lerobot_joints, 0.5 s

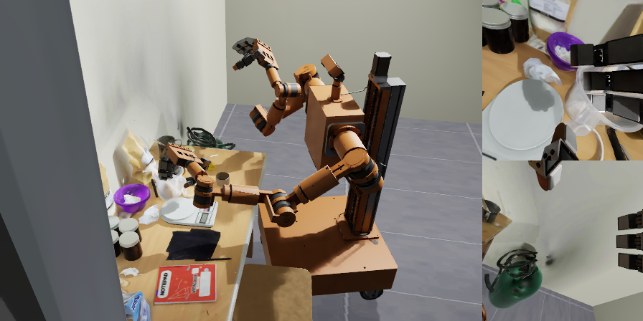R joints 158 -107 -122 -115 -107 91 31, 379 -403 416, 77 -3 -64, 33 87 36, 114, tips -129 -30 147, -227 -162 111, -203 -195 109, -175 -220 96. L joints -146 -86 -89 47 -81 -73 -76, 689 147 108, 27 34 -90, 91 -41 12, 21, tips -134 60 128, -141 112 121, -106 125 107, -64 132 104. Camera 580 1623 1223, -9 -82 -56, -99 10 0
{"right_j1.pos": 157.7, "right_j2.pos": -106.7, "right_j3.pos": -121.9, "right_j4.pos": -114.5, "right_j5.pos": -107.0, "right_j6.pos": 90.8, "right_j7.pos": 30.6, "right_grip.pos": 100, "right_thumb_x.pos": -128.9, "right_thumb_y.pos": -29.9, "right_thumb_z.pos": 147.3, "right_index_x.pos": -226.6, "right_index_y.pos": -162.5, "right_index_z.pos": 110.9, "right_middle_x.pos": -203.2, "right_middle_y.pos": -194.6, "right_middle_z.pos": 108.6, "right_ring_x.pos": -175.2, "right_ring_y.pos": -220.3, "right_ring_z.pos": 95.9, "left_j1.pos": -146.3, "left_j2.pos": -85.8, "left_j3.pos": -88.9, "left_j4.pos": 47.4, "left_j5.pos": -80.9, "left_j6.pos": -73.4, "left_j7.pos": -76.2, "left_grip.pos": 17, "left_thumb_x.pos": -133.6, "left_thumb_y.pos": 60.2, "left_thumb_z.pos": 128.5, "left_index_x.pos": -140.8, "left_index_y.pos": 111.7, "left_index_z.pos": 121.2, "left_middle_x.pos": -105.8, "left_middle_y.pos": 125.2, "left_middle_z.pos": 106.7, "left_ring_x.pos": -63.6, "left_ring_y.pos": 132.0, "left_ring_z.pos": 103.7}

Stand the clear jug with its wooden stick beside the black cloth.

{"right_j1.pos": 157.7, "right_j2.pos": -106.7, "right_j3.pos": -121.9, "right_j4.pos": -114.5, "right_j5.pos": -107.0, "right_j6.pos": 90.8, "right_j7.pos": 30.6, "right_grip.pos": 100, "right_thumb_x.pos": -128.9, "right_thumb_y.pos": -29.9, "right_thumb_z.pos": 147.3, "right_index_x.pos": -226.4, "right_index_y.pos": -162.4, "right_index_z.pos": 111.0, "right_middle_x.pos": -202.9, "right_middle_y.pos": -194.4, "right_middle_z.pos": 108.9, "right_ring_x.pos": -174.8, "right_ring_y.pos": -220.1, "right_ring_z.pos": 96.2, "left_j1.pos": -147.6, "left_j2.pos": -85.7, "left_j3.pos": -88.8, "left_j4.pos": 48.1, "left_j5.pos": -80.5, "left_j6.pos": -73.7, "left_j7.pos": -78.2, "left_grip.pos": 15, "left_thumb_x.pos": -132.7, "left_thumb_y.pos": 59.8, "left_thumb_z.pos": 128.9, "left_index_x.pos": -140.9, "left_index_y.pos": 111.8, "left_index_z.pos": 121.3, "left_middle_x.pos": -105.9, "left_middle_y.pos": 125.3, "left_middle_z.pos": 106.8, "left_ring_x.pos": -63.6, "left_ring_y.pos": 132.0, "left_ring_z.pos": 103.7}
